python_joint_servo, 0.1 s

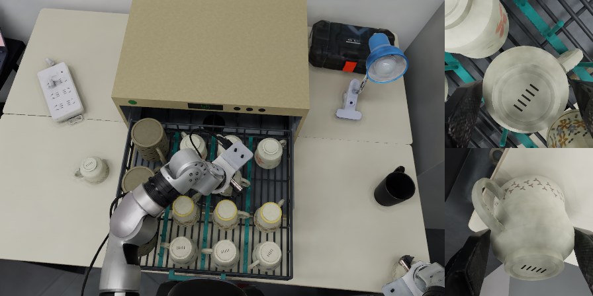R joints -79 -97 121 37 -27 -41 11, 180 -468 38, 14 -23 -96, 84 55 0, 66. L joints -99 23 -53 37 -104 81 30, 356 -14 133, 31 -28 -91, -67 -74 0, 73. Camera 78 -20 958, 40 3 -92, 7 -100 0
right.servo_j([-1.374, -1.695, 2.108, 0.643, -0.469, -0.713, 0.184])
right.gripper.move(0.066)
left.servo_j([-1.728, 0.408, -0.930, 0.647, -1.810, 1.418, 0.518])
left.gripper.move(0.073)

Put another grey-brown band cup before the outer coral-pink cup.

right.servo_j([-1.374, -1.695, 2.109, 0.643, -0.468, -0.713, 0.184])
right.gripper.move(0.047)
left.servo_j([-1.744, 0.408, -0.924, 0.660, -1.819, 1.433, 0.520])
left.gripper.move(0.072)
